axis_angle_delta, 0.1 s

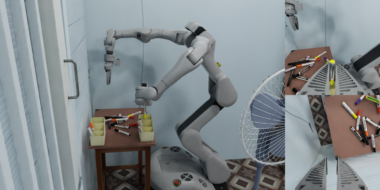R 619 -297 228, 8 4 -100, 21 98 6, 32. L 367 191 229, -17 -85 -49, -98 20 -1, 14. Camera 559 1782 870, -10 -93 -34, -99 11 0

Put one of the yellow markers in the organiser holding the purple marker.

right position: 0.0 0.0 0.0; rotation: 0.58 -0.74 -0.34 0.1
left position: -0.5 0.1 -2.8; rotation: 0.08 0.99 -0.13 0.7; gripper: 0.0
